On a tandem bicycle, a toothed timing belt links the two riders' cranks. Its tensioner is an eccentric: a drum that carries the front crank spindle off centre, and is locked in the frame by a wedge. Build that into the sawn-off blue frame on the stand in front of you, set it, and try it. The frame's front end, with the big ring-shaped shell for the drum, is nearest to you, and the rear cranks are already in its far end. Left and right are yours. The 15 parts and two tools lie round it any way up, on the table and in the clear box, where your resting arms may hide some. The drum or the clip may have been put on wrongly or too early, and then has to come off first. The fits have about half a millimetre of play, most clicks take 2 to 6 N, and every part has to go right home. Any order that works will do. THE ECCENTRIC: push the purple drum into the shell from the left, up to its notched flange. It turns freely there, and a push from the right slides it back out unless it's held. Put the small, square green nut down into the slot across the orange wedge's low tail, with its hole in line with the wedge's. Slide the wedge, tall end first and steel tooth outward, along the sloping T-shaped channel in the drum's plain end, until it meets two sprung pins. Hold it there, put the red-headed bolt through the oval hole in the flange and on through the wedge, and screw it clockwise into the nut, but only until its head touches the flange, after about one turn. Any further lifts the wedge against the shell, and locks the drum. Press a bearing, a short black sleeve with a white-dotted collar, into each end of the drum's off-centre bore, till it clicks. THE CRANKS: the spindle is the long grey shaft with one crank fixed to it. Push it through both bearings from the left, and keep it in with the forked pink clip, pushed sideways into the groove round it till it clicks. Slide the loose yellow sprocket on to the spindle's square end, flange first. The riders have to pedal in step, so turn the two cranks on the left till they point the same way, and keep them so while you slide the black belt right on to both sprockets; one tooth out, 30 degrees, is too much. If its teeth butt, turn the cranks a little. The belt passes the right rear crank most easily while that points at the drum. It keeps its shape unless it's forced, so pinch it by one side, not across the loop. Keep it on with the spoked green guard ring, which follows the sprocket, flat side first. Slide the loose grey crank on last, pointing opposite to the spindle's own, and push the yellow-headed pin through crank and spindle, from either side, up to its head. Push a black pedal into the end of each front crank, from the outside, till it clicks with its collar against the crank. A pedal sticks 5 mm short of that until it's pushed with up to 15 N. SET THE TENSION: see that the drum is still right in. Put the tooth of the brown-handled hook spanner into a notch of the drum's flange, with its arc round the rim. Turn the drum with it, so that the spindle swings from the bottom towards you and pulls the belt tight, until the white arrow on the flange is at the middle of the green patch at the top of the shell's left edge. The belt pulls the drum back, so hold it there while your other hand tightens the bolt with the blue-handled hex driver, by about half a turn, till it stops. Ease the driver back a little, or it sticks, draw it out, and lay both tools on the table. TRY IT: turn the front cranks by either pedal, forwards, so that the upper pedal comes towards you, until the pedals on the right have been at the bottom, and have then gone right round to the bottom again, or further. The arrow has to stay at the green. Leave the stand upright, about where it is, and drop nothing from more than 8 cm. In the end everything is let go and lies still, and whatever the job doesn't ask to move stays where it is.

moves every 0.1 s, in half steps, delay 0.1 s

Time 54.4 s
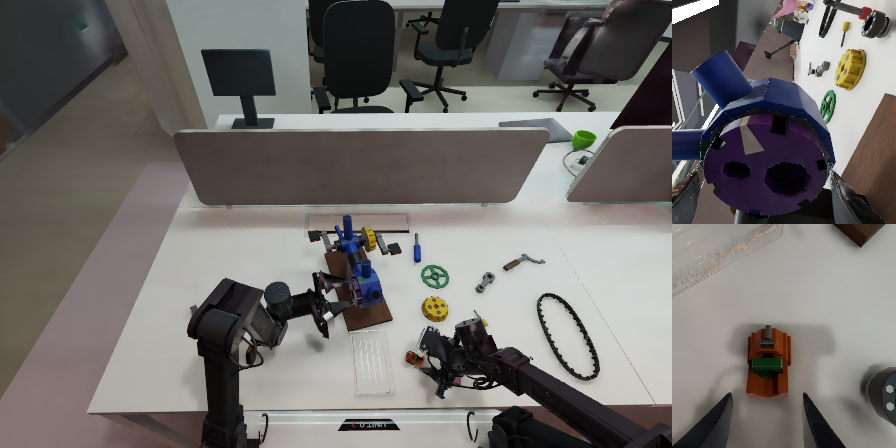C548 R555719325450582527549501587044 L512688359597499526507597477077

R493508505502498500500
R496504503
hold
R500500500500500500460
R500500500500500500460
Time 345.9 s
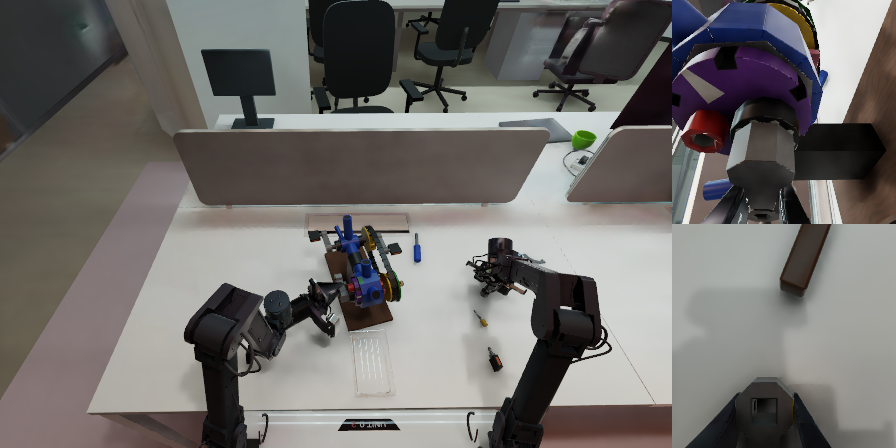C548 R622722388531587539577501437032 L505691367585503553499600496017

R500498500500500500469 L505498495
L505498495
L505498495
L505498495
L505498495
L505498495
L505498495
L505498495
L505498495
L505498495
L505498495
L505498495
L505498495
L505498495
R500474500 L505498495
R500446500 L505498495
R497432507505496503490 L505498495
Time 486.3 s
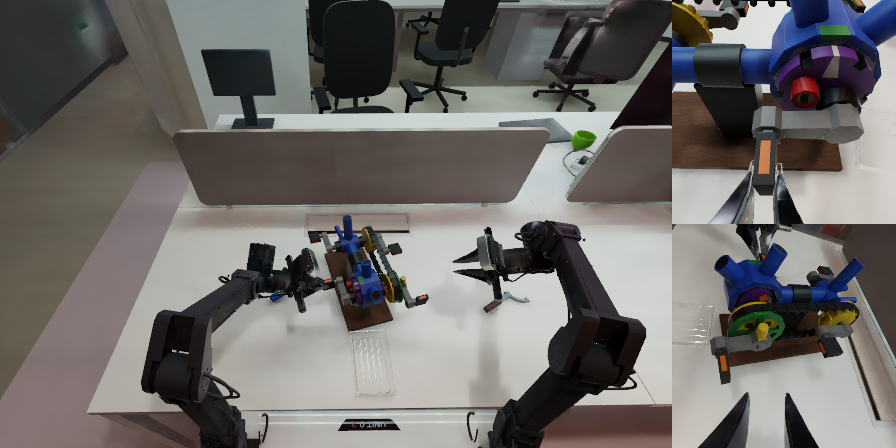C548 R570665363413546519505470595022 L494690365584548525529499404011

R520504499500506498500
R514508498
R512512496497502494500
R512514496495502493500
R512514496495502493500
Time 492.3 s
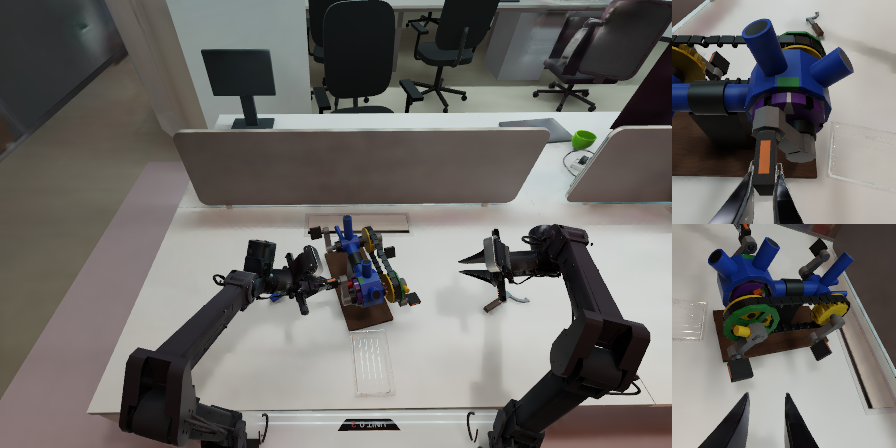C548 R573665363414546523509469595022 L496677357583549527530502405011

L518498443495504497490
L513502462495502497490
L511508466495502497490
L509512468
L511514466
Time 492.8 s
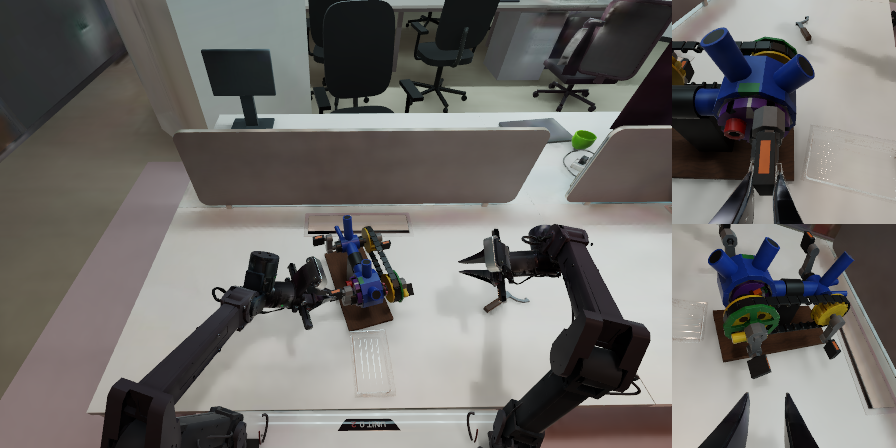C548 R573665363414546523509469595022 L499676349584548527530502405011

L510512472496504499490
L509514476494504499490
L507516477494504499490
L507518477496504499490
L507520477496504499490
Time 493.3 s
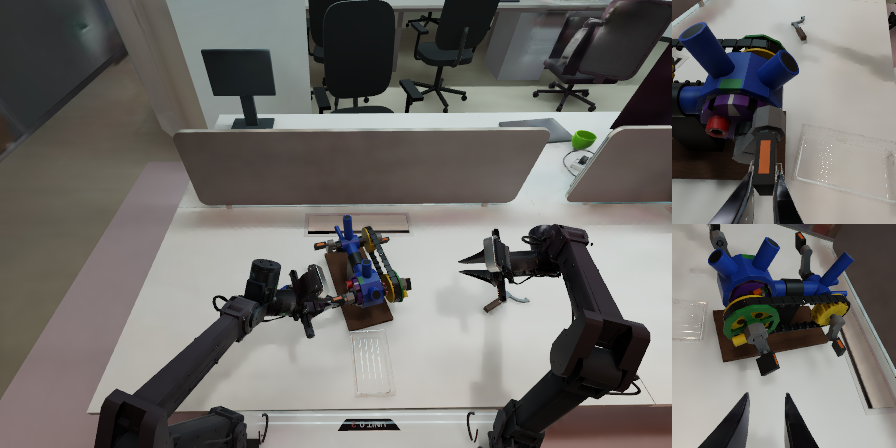C548 R573665363414546523509469595022 L500677345584547528530502405011

L507522477494504501490
L505520481494504501490
L504516485494504501490
L504514489494502501490
L504512489494502501490
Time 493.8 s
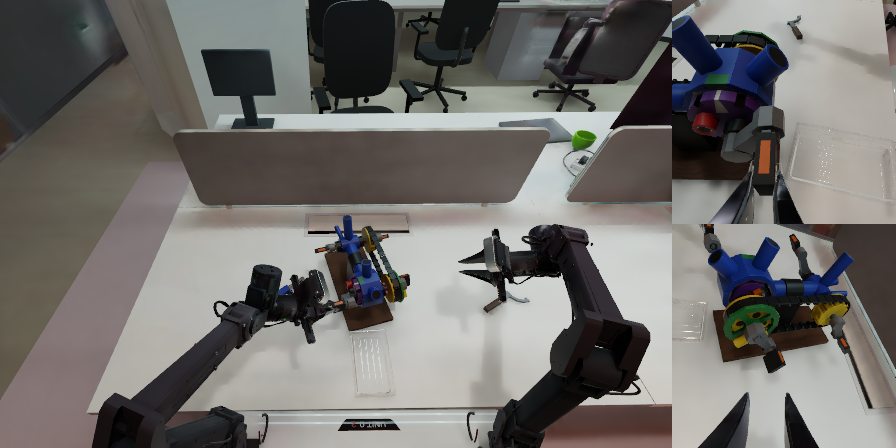C548 R573665363414546523509469595022 L500679343584547527530502405011

L503512490494502501490
L503512492496504501490
L503512492496504501490
L503512490494504501490
L503512490494504501490
L503512490494504501490
L503512490494504501490
L503512492494504501490
L503512492494504501490
L503512490494504501490
L503512490
L503512492
L501506496498502500490
L500500500500500500490
L500500500500500500514
L500502500500500500511
L498502500500500500509
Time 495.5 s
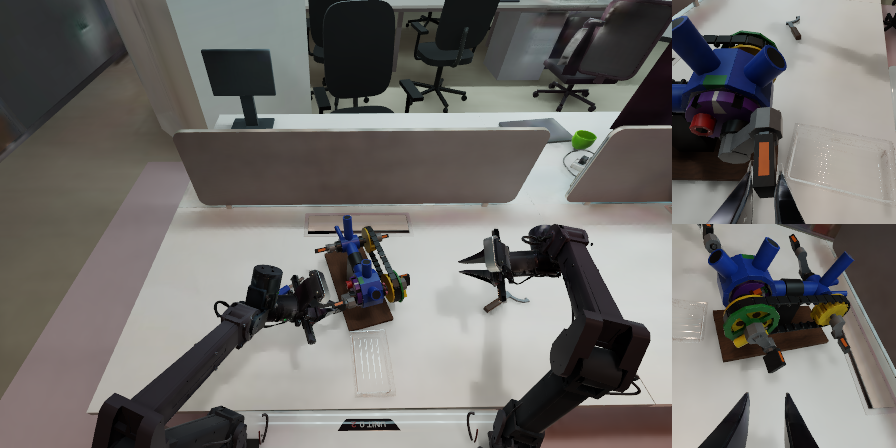C548 R573665363414546523509469595022 L501678342585546526529502404017

L491508507499496504500
L491508507499494504500
L491508507499494504500
L468496501499494504500
L446484492499494504500
L435476485
L440480489501496506500
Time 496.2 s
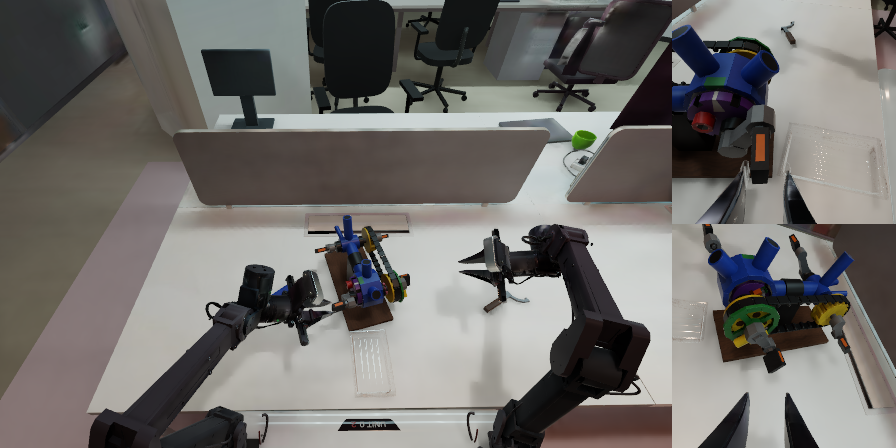C548 R573665363414546523509469595022 L497675340586545525528500404021

L448486493501496506500
L465496497501496506500
L469498498501496506500
L470498500501496506500
L470498500501496506500
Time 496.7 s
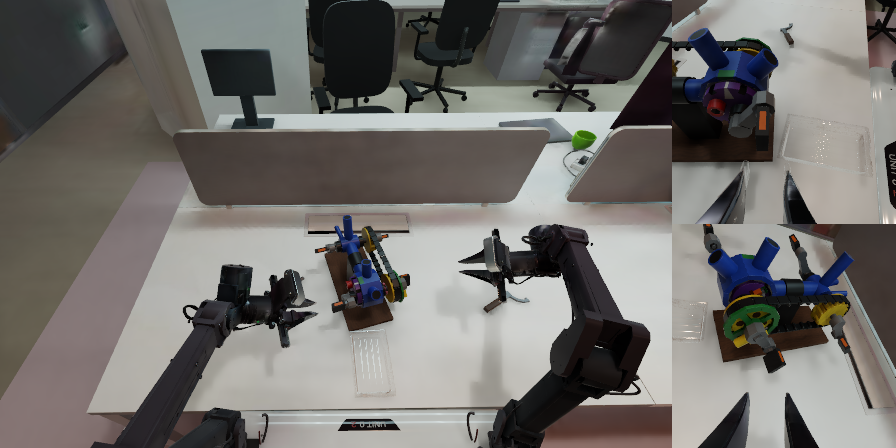C548 R573665363414546523509469595022 L488670337586544525527501404021

L474500500499496506500
L476502502499496506500
L478502501499496506500
L478502501499496506500
L478502501499494506500
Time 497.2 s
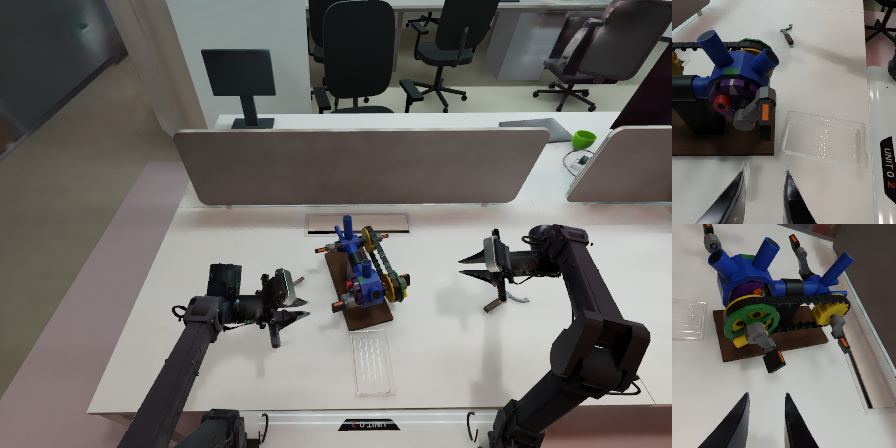C548 R573665363414546523509469595022 L485668336586544525527501404021

L482506503499496506500
L486508504499496506500
L488508504499496506500
L491510505499496506500
L491510505499496506500
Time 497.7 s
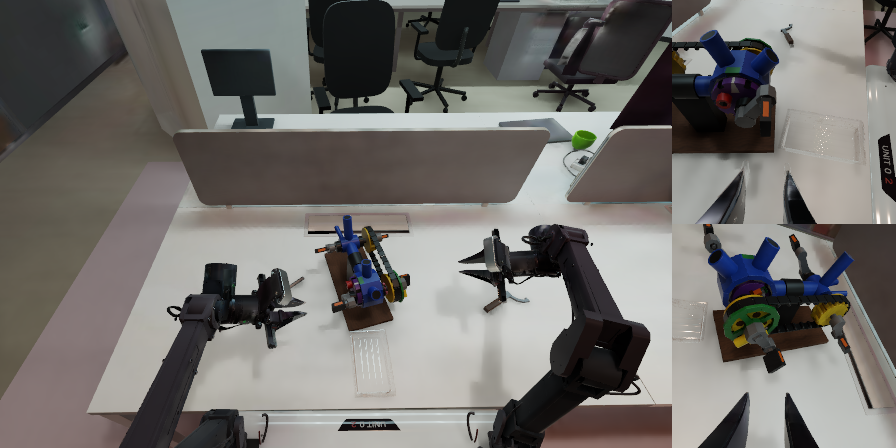C548 R573665363414546523509469595022 L483667336586544525527501404021

L491510505499496506500
L491508505499496506500
L493508505499496504500
L494506503
L498504502
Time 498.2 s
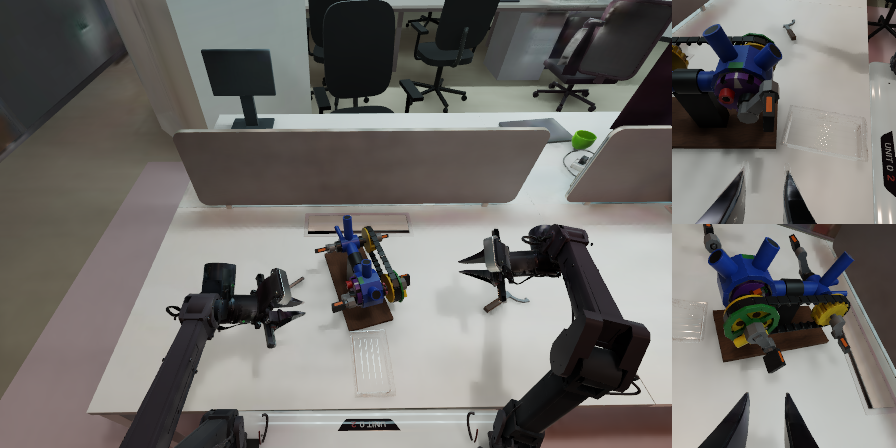C548 R573665363414546523509469595022 L482668336585546526529501404021

hold
hold
hold
hold
hold
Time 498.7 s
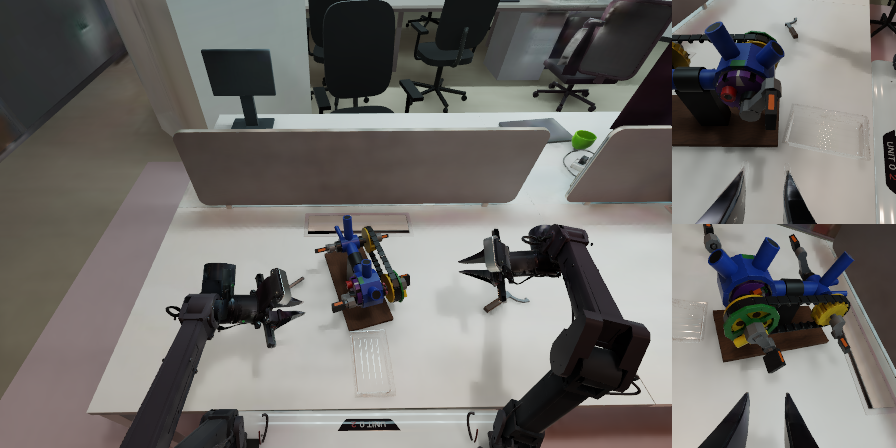C548 R573665363414546523509469595022 L482668337584547526529502404021

hold
hold
hold
hold
hold
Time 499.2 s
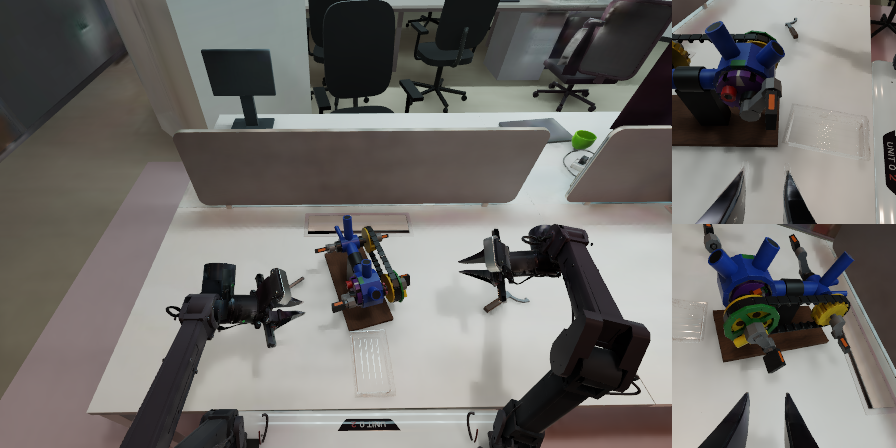C548 R573665363414546523509469595022 L482668337584546526529501404021

hold
hold
hold
hold
hold
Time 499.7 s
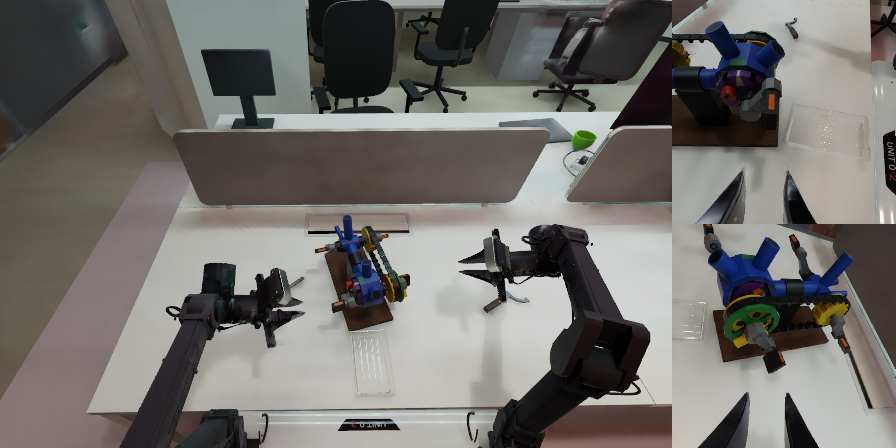C548 R573665363414546523509469595022 L482668337584547526529501404021

done
